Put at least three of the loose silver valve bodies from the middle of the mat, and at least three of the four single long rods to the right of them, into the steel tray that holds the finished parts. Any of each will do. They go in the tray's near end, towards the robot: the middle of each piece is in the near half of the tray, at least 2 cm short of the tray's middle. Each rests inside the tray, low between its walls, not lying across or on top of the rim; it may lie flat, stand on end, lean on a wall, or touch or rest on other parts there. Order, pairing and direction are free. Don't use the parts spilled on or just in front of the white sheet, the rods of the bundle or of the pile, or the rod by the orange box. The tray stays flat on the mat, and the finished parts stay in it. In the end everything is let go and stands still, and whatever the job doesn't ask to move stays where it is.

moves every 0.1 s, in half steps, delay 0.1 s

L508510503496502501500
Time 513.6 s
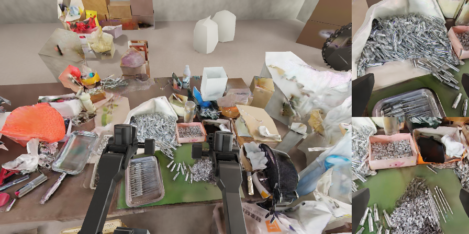C548 R537655343504565576600501494087 L455654350506564577600499494085

L529536510486510502500
L558570515471520506500
L585600512458528510500
L605624503447534515500
L613638488443540518500
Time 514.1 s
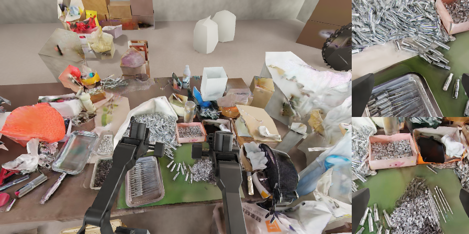C548 R537655343504565576600501494087 L468670352512580559598501479085

L614646468440542522500
L606640451444542524500
L592626439450538527500
L574606438458534524500
L550580447467526519500
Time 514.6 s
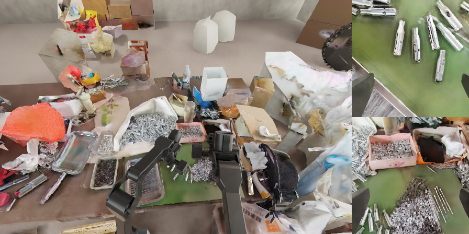C548 R537655343504565576600501494087 L493704341506599510584501446085

L527548468480516513500
L512518488493506505500
hold
hold
hold
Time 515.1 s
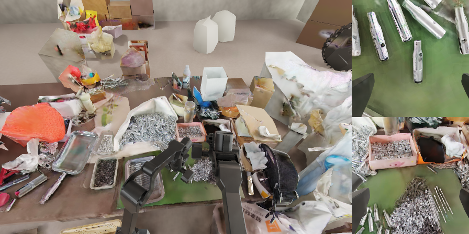C548 R537655343504565576600501494087 L498712336499600498578500438085

hold
L500504498500498500460
L502510500500496500460
L500514500500496500460
L502514500500496500473
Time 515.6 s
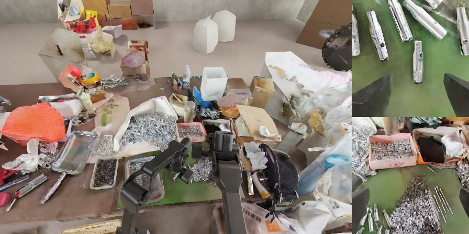C548 R537655343504565576600501494087 L498713336499600498579500439039

L502516498500496500495
L502514500500496500500
L500518500
L500520500
L500520498
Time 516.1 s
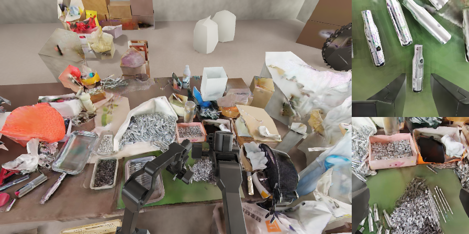C548 R537655343504565576600501494087 L499717336499600498581500441023

L500516498
L500508500500500500477
L500504500500500500477
L500502500500500500490
L498502500500500500491
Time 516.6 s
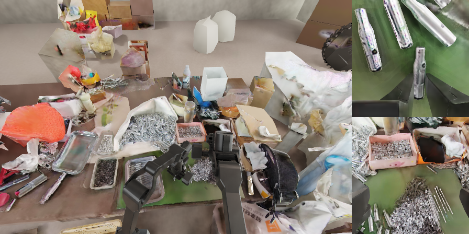C548 R537655343504565576600501494087 L499720335499600498581500441009

L500500500500500500491
L500500500500500500491
L500480502
L500460500
L489442494500484500491
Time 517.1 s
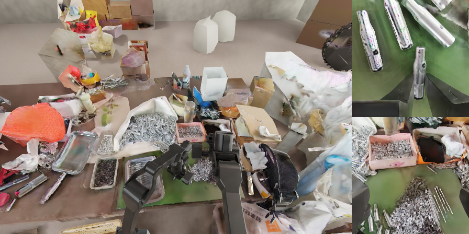C548 R537655343504565576600501494087 L499718336499600498581500441009

L477432489500468500491
L464430481500458500491
L455430475500460500491
L470460483500476500491
L489486494500492500491
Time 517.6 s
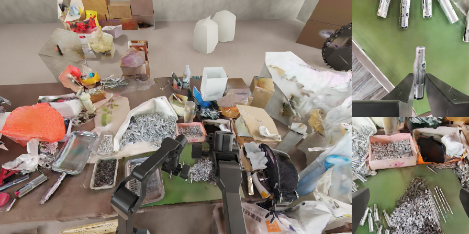C548 R537655343504565576600501494087 L492702332499600498594500465009

hold
hold
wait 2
L490506497500494500491
L464516487500476500491
L435530474500454500491
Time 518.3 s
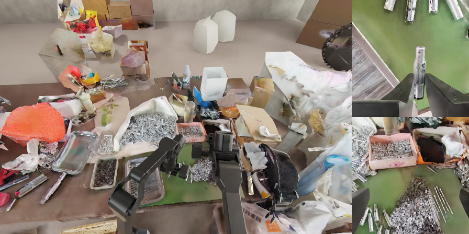C548 R537655343504565576600501494087 L489702331499600498595500469009

L415542461500438500491
L414546453500434500491
L428544451500442500491
L455530465500462500491
L482512487502484500491
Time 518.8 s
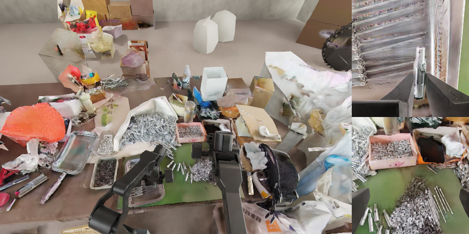C548 R537655343504565576600501494087 L471711321499600497598501517009

hold
hold
hold
hold
L500506500
L500512500
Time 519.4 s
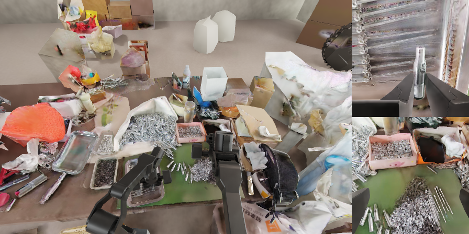C548 R537655343504565576600501494087 L470712320499600498598501521009

L500518500
L500518500
L500518500
L500520498
L500516500
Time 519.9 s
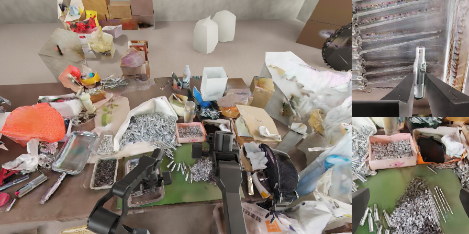C548 R537655343504565576600501494087 L470716320499600499598501521009

L500514500
L500508500500500500514
L500504500498500500513
L498502498498500500512
hold
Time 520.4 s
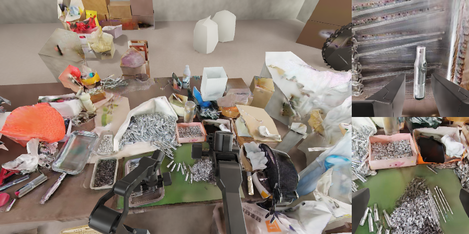C548 R537655343504565576600501494087 L470718320499600498598501521024

hold
hold
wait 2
L500470500
L500440500
L505436507500500500529
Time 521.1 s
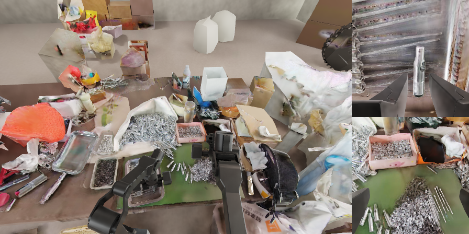C548 R537655343504565576600501494087 L470715320499600498598501521020

L510448514500500500529
L517452525500500500517
L522452531
L515470522
L505492507
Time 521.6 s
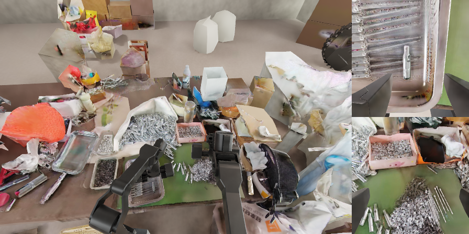C548 R537655343504565576600501494087 L473702325499600498598501520049

hold
hold
L501500504500504500500
L510502518500512500500
L521504533500526500500
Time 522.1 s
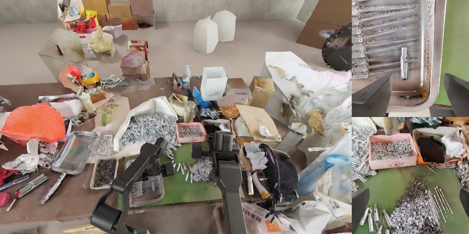C548 R537655343504565576600501494087 L474702326499600498598501519049

L531510549500540500500
L538514560500548500500
L543520565502552500500
L547524566502556500500
L547530564500556500500
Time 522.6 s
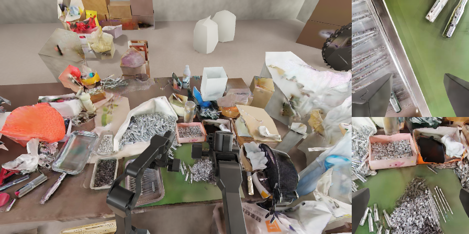C548 R537655343504565576600501494087 L482706339499600498598501482049

L544532559500550500500
L537532548500544500500
L529526535500534500500
L519516521500522500500
L509506509500508500500
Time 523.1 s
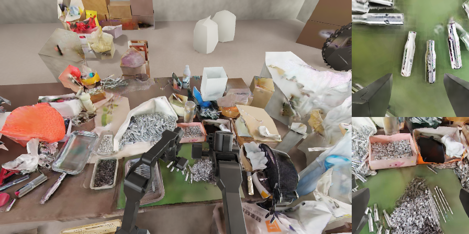C548 R537655343504565576600501494087 L491713350499600498584500446049

hold
hold
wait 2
L500506500
L500514500
L500518498500502500500
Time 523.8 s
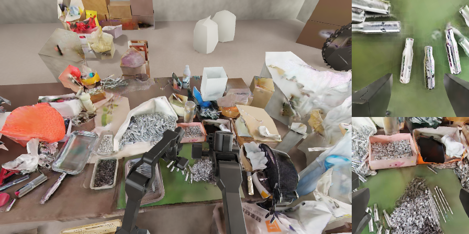C548 R537655343504565576600501494087 L492714351499600498583500444049

L500518498
L500518500
L500518500
L500516500
L500516498
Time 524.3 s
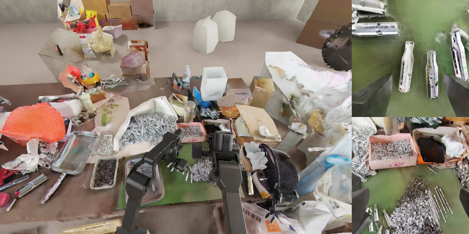C548 R537655343504565576600501494087 L492718351499600498583500444049

L500510498500500500460
L500506498500500500460
L498502500500500500464
L498500500498500500481
L498500500500500500481
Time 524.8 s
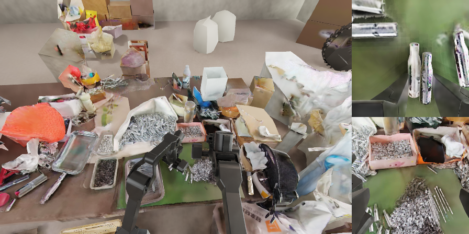C548 R537655343504565576600501494087 L492720351499600498583500444019

L500500500500502500481
L498482500
L500460500
L491440491500484500490
L485432482500468500490
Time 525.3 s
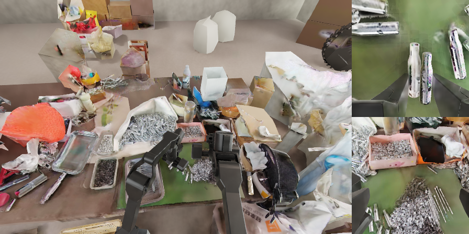C548 R537655343504565576600501494087 L492715351499600498583500445019

L472430472500458500490
L465430463500460500490
L475458476502476500490
L491486491502492500490
hold
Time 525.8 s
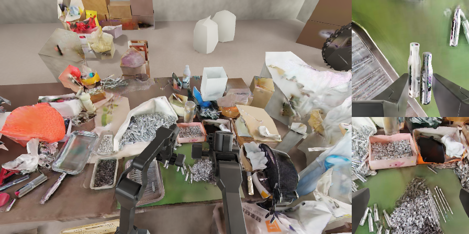C548 R537655343504565576600501494087 L486701345499600498595500469019

hold
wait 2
L496500497500498500490
L483504489500492500490
L467512477500482500490
L453518465500472500490
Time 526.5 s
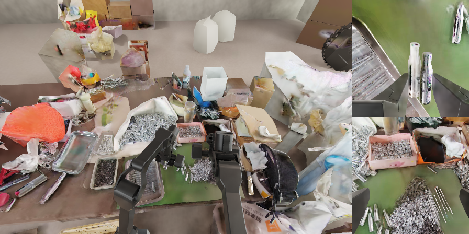C548 R537655343504565576600501494087 L484702343499600498596500472019

L444522453500468500490
L440530443500466500490
L437534436500464500490
L441538431500464500490
L449536434500466500490
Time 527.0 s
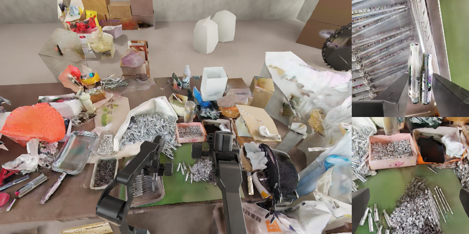C548 R537655343504565576600501494087 L470708330499600498600501500019

L458536439500470500490
L468528453500476500490
L480518471500486500490
L494506489
hold
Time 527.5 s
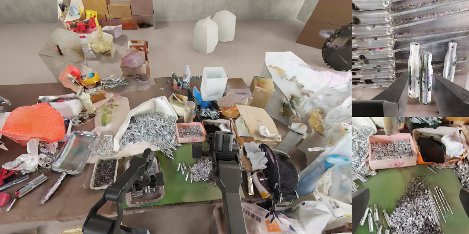C548 R537655343504565576600501494087 L462715318499600498598501521019

hold
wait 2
L500506502
L498514502
L498516500
L500514498
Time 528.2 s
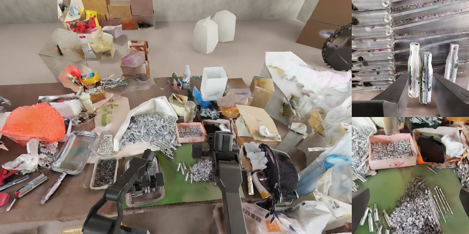C548 R537655343504565576600501494087 L462716318499600498598501521019

L502508500500500500515
L500504500500500500515
L500502500500500500514
hold
hold
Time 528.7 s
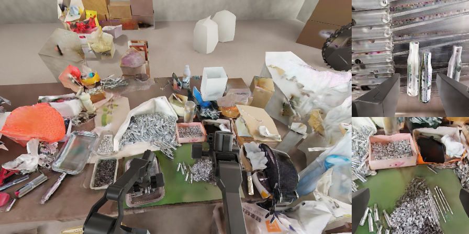C548 R537655343504565576600501494087 L462717318499600499598501521033

hold
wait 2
L500470500
L500440500
L480420501500500500540
L460416500500500500540
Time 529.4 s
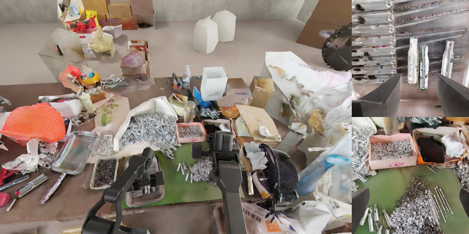C548 R537655343504565576600501494087 L461710318499600498598501521039

L469448502500500500540
L490482501500500500518
L502500498500500498505
hold
hold
